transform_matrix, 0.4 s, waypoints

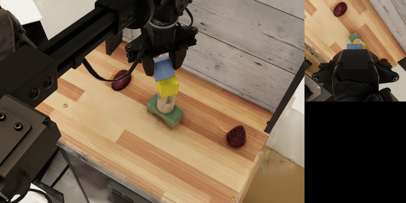R 299 7 157, 2 1 -100, 75 -66 1, 30. Camera 8 -148 603, 44 26 -86, 51 -86 0
matrix: 0.656 0.754 0.020 0.299 0.755 -0.656 0.007 0.007 0.018 0.011 -1.000 0.157; gripper: 0.030

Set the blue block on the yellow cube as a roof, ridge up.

matrix: 0.664 0.748 0.004 0.301 0.748 -0.664 0.002 -0.002 0.004 0.001 -1.000 0.148; gripper: 0.019
